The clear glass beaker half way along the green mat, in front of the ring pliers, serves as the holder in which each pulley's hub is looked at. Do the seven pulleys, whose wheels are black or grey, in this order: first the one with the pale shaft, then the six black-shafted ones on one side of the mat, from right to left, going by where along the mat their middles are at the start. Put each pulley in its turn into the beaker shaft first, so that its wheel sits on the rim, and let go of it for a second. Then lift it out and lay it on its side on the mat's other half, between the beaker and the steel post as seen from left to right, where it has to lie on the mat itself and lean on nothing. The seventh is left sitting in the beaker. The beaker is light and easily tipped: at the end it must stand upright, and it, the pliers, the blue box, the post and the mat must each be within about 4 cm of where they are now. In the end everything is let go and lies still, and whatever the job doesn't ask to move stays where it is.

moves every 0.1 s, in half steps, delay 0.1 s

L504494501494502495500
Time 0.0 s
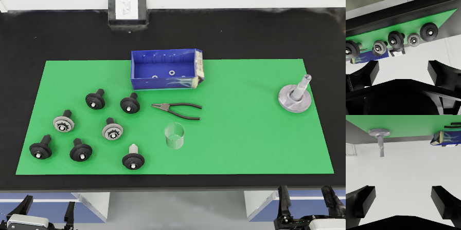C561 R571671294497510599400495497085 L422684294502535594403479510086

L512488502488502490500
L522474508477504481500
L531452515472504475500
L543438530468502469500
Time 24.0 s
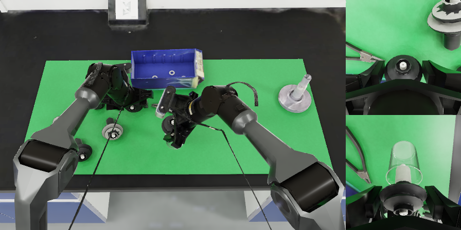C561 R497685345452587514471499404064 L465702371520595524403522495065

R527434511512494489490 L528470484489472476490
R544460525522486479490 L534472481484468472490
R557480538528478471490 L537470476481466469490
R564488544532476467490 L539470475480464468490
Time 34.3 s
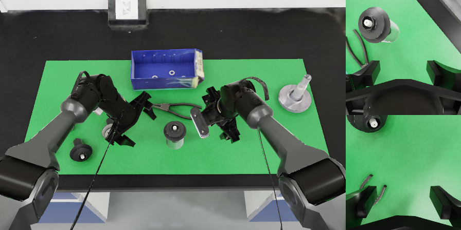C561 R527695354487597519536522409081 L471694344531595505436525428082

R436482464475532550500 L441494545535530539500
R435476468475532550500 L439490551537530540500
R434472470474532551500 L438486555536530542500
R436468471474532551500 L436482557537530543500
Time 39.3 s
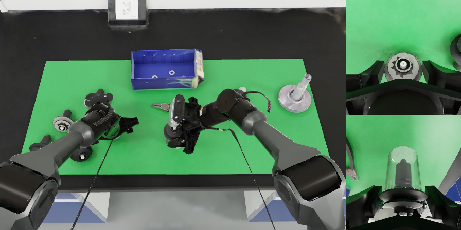C561 R497696345436577506491500400065 L448708350489593534405500468065

R500500500500500500460 L500500500500500500460
R502500501500500500460 L500500500500500500460
R502488501 L502482501501498498490
R502476501 L505466504501496496490
R503452503 L515452504500486487490
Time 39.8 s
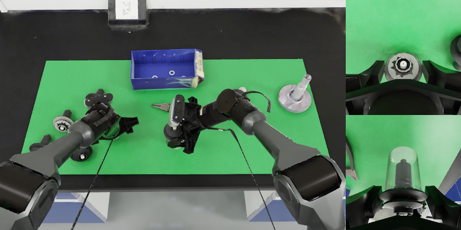C561 R497696345437577506491500400065 L448708350489593534405500468065

R505428504 L527436504499478479490
R503404503 L535436505500476474490
R502390501503502503490 L537444505499474473490
R503398503 L534454502499478476490
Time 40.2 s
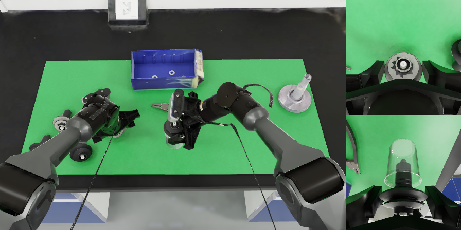C561 R497686345438578504492499400065 L452702350495595530411509456065

R517422504515496494490 L537458502499476473490
R529444503525490485490 L544458500497474469490
R542468508533484475490 L551454500495470465490
R548484511535480469490 L556454501495470462490
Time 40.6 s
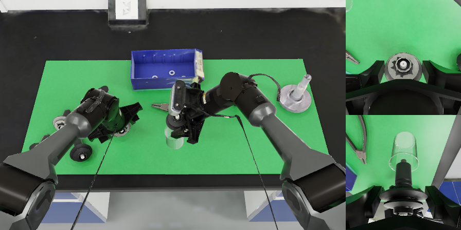C561 R501678345444582508496507400065 L457699349503597526420518443065

R553494514535478466490 L558454501493470461490
R554502516532478464490 L561454501492470462490
R556506517529476464490 L563454502490470461490
R559508519527474463490 L563456502490470461490
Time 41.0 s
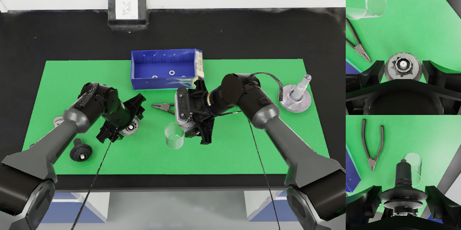C561 R509679346459590515513522403065 L465694348516596522435527429065

R562508519529474461490 L564456500489472460490
R563506520527474460490 L564456500487472459490
R564504523527472460490 L566452502487474459490
R565502527527472460490 L566450502484474459490
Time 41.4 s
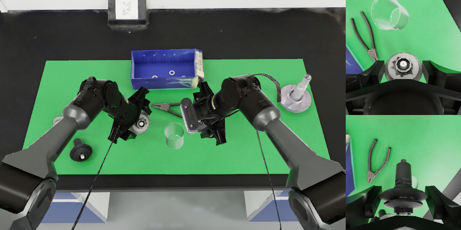C561 R517681348472594518530527408065 L472691348527594519450531419065

R567500528527472457490 L566446502483474458490
R567498531527470457490 L566442502483474458490
R568494534526470455490 L566440502482474455490
R569492535526468455490 L568436501482474455490
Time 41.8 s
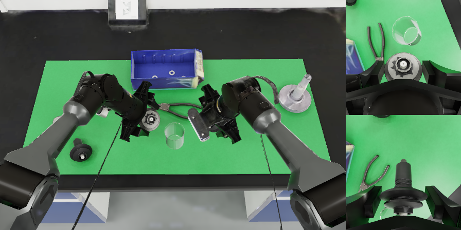C561 R526683349490597524552525419065 L481687348542589516471530409065

R568490537525468453490 L567432503481476454490
R568488537523468452490 L566430502480476455490
R567486538523466452490 L566426502478476454490
R564486539521468455490 L561426501480478455490
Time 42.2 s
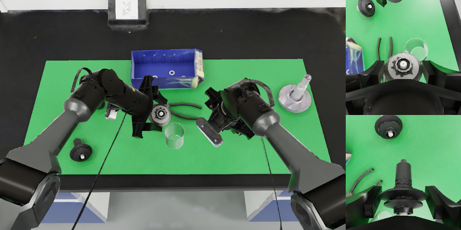C561 R534684352506595530570517430065 L489682349554583514489524403065

R549484535518474465490 L550434499485484462490
R543484532516478467490 L545436498486488466490
R540484530517480470490 L542436498488490467490
R539484531515480471490 L541436497488490467490
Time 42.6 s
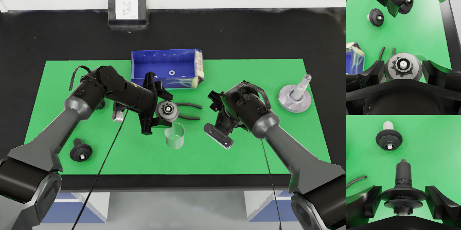C561 R538684353514593534578511438065 L494679349561578513498518402065

R535484530514482473490 L538436497488492470490
R531482528514484476490 L534440496491494472490
R530486527513484477490 L534440496491494472490
R528490525513484477490 L534440496491494472490
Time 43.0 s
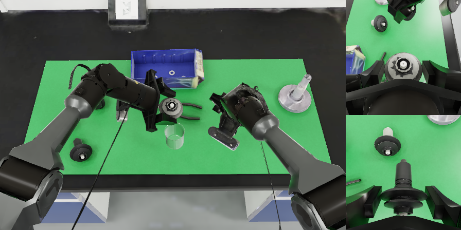C561 R541685354519591536583505444065 L497676350566574513505513401065

R527490527512484476490 L534438496490494471490
R526488529512486479490 L532440495493494474490
R523486526511488483490 L528444494496496476490
R520486524510490485490 L525446494496498479490
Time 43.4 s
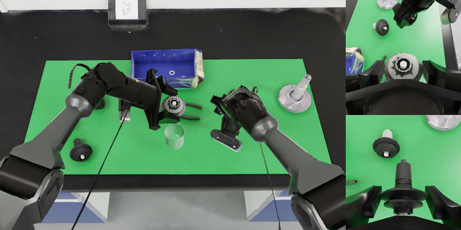C561 R542686355521590538585502447065 L498675350569572512508509401065

R520486524510492485490 L522448492498500480490
R520486524510492485490 L523450490498500480490
R520484524511492486490 L523450493498500480490
R516488521509494489490 L523450493498500480490
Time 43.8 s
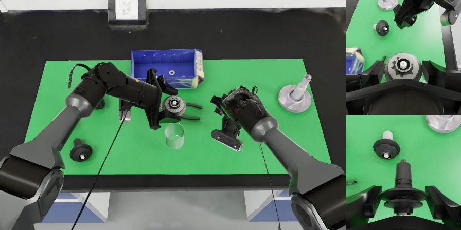C561 R543685356523589540586501449065 L499674350570571512509508401065

R513490516505496491490 L519454492498500483490
R509494508503498493490 L515464494500500487490
R506496505 L508474496502500491490
R505496504 L504482498
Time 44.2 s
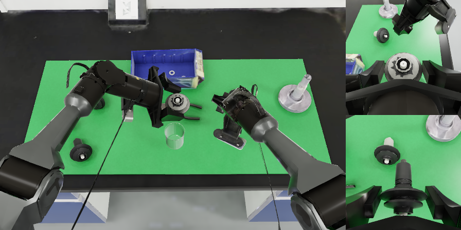C561 R544684357525587543587499451065 L501669350574566512510507401065

L503490500
L500498500
hold
hold
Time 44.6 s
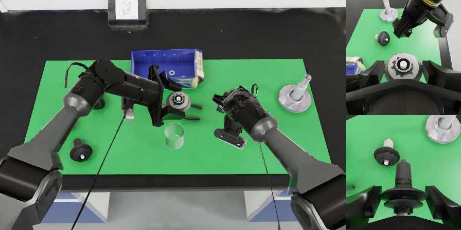C561 R544684357526587543587498451065 L502668350575565512510507401065

R502512501 L494510488497502500490
R503526503 L490518474496506502490
R502540504 L488544464489512504490
R503552503 L486568460485518506490
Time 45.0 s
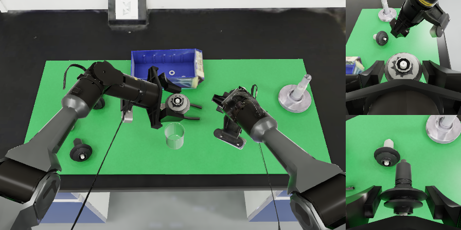C561 R544686358526586544587499451065 L501669348575566510508507401065

R503556500 L491586470487514503490
R504554498 L496600479490508502490
R503538497 L499580489493504502490
R503536497 L499574494493500502490
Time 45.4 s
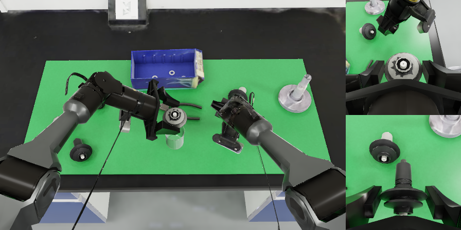C561 R544694358526586543587499451065 L499681343574567503501503400065

R501542496 L502572494
R501550496 L503572493494502501490
R501554496 L502570491493502502490
R499544494499498502490 L500558490493504502490
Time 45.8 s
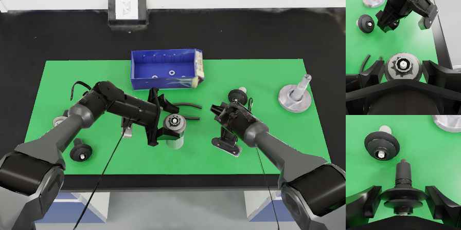C561 R544701359526586544587499451065 L499689344575566504502504400065

R501534493 L500546490493504502490
R501520493 L500534487493504502490
R503512493 L501526486493504502490
R503508493 L500522484493504502490
